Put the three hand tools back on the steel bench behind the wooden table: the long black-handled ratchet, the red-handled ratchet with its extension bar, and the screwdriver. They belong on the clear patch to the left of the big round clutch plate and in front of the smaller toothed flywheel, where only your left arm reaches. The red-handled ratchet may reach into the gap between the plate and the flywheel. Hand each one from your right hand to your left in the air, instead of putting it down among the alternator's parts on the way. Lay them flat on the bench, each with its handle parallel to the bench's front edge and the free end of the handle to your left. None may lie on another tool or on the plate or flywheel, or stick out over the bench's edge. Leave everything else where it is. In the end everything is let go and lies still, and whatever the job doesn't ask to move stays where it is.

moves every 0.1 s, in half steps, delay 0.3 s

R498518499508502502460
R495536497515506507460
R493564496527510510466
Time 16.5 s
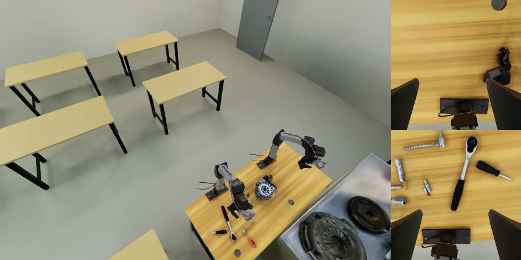C549 R578832343523588458413500451087 L729834434525588459415500448087

R490582494536512515488
R490570496530510512493
R486572496531512514500
R482574496531514514500
R482566496528514515500
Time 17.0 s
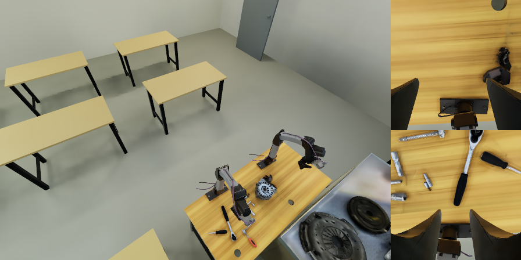C549 R578842342519594470411503454037 L729834434525588459415500448087

R480572495530514516500
R482574496532516517500
R480566497528514515500
R480572497533514515500
R479574496533514515500
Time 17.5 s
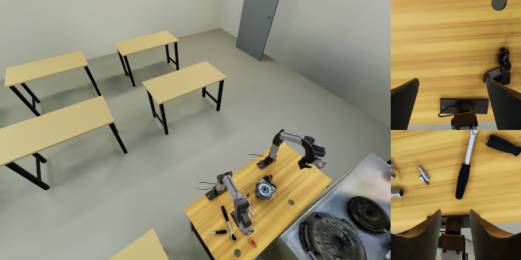C549 R577857341509599489408505461037 L729834434525588459415500448087

R480566497528512515500
R481570500530512516500
R481574500528512515500
R481576500528512515500
R482572503520510513500
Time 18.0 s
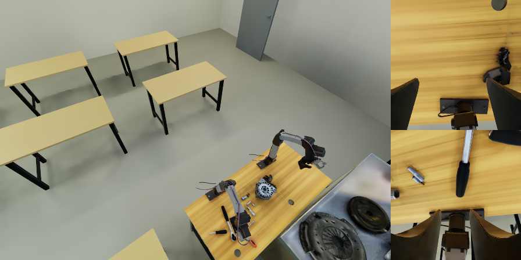C549 R576872339501599510405504469037 L729834434525588459415500448087

R485560505511506509500
R486546503504504505500
R486538503504502505500
R488534504504502505500
R488530504504502505500
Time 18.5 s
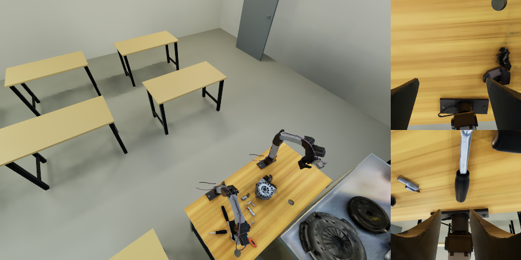C549 R574886340495597525403502474037 L729834434525588459415500448087

R488526504
R489526503
R489526503
R488526504
R488520504
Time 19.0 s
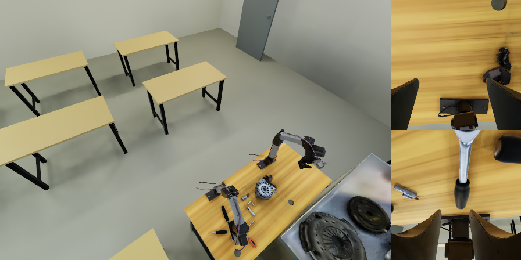C549 R574891340495597525403502475037 L729834434525588459415500448087

R487514502
R488510500
R488508500
R488508500
R488508500
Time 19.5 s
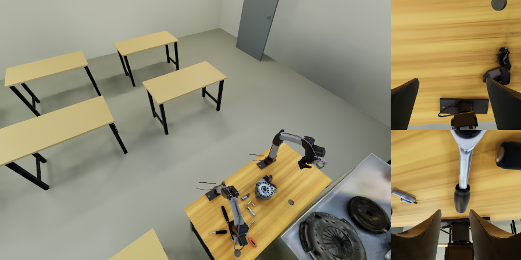C549 R574894341495596526403502475037 L729834434525588459415500448087

R488508500
R488508500
R491508499
R496504500
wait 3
R494520501
R492536502497498498500
R488540504497496498500
R491524506
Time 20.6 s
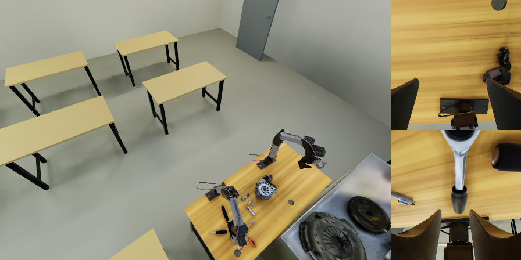C549 R572895341494596526403500476037 L729834434525588459415500448087

R495516504
R497516501
R498518503
R498518503
R497516505
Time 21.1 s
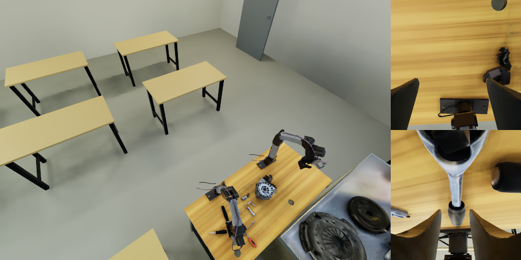C549 R571902341494597524403501476037 L729834434525588459415500448087

R498516503
R498516503
R498514503
R498508503
hold
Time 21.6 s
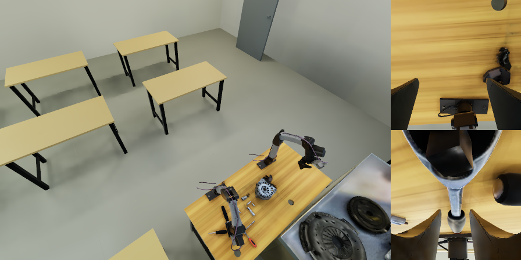C549 R571906342495597524403501475037 L729834434525588459415500448087

hold
hold
R498500499500498500464
R498500499500498500464
R500500500500500500483
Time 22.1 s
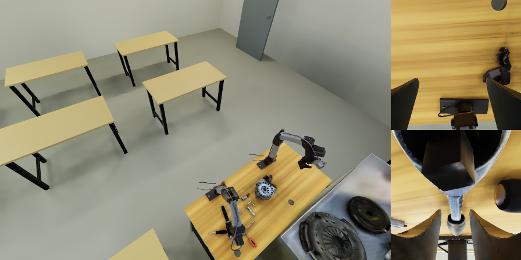C549 R571907342494597524403501475037 L729834434525588459415500448087

R500500500500500500489
R500500500500500500489
R500500500500500500489
R500486500 L493500493497498498500
R500472500498502499490 L485498486492498498500
R502446497497504498490 L472494473484496495500
R502418497498506496490 L459486468479494492500
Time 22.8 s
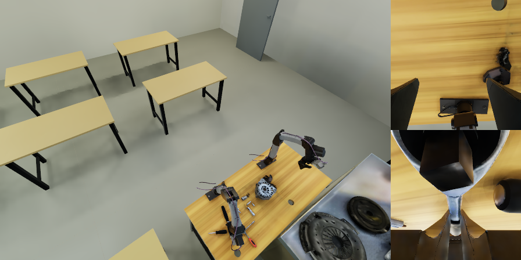C549 R571907342494597524403501474012 L729834434525588459415500448087

R513394487486512492490 L448484463475490491477
R529382468471518487490 L446484462473488490477
R537376466464520485490 L451488465474486493486
R547374473459526482490 L449490461471482494500
R555382475458528481490 L447490456468480495500
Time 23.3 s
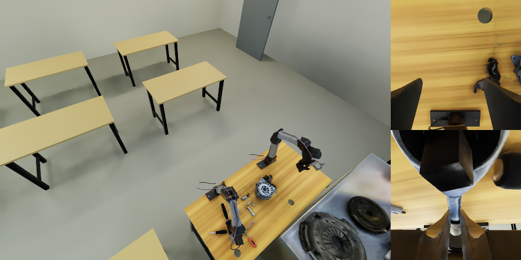C549 R569901344493596529403500476012 L722834426528581449414497449072

R551400482464526482490 L459490468476480497500
R558398482461526479490 L462490470474478500500
R566394484460528478490 L459490460468476502500
R559404485463522480490 L466490472475480503500
R564394480459526475490 L467490473474478505500
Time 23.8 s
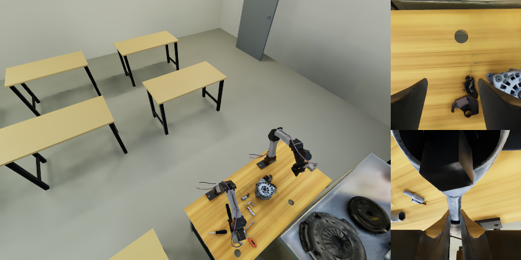C549 R574886340500599511400501490012 L711833416534569436416491446065

R569388476457530471490 L465488465468476506500
R561398481465524474490 L471490475475480506500
R567388483462526470490 L472492476475478510500
R572384483463528465490 L469486467469478512500
R562396487466522467490 L474490474475484510500
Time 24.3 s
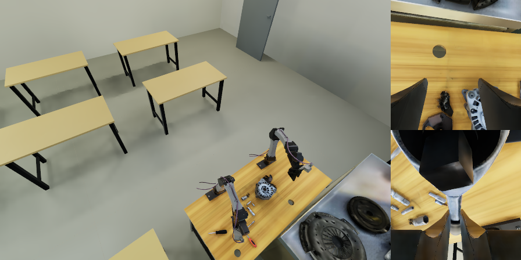C549 R580876338506600495400507505012 L701833406537558428421479442065

R568384485465526462490 L472492476475482510500
R575378485464528459490 L467492466471478513500
R566388489468522464490 L472492476478482510500
R572378490470524458490 L475498473478480512500
R575372489470528453490 L469500462474478515500
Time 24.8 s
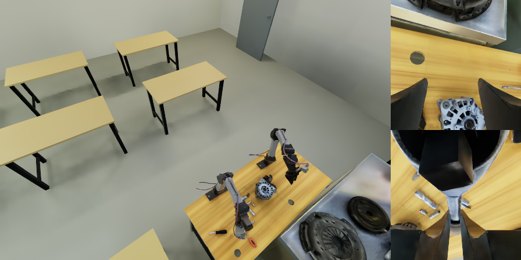C549 R588868336514597480403518518012 L693832398540548422428463441065

R567382490471522459490 L475504468481482512500
R574374494474524454490 L475508468482480515500
R579366494475528449490 L469502462475478518500
R569376495476522455490 L473502472480484514500
R572368497479524450490 L473510472482482515500
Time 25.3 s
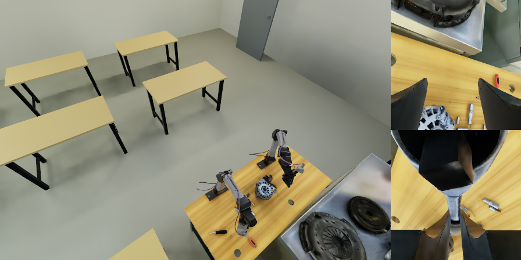C549 R596859333522592469410532531012 L685831391543539418437448442065

R575362499482526445490 L468504464478478517500
R567372499481520451490 L475504473483482513500
R573368503486522447490 L472506469482480515500
R579366502490524444490 L469494462472478518500
R569372502486518449490 L474494470477484514500
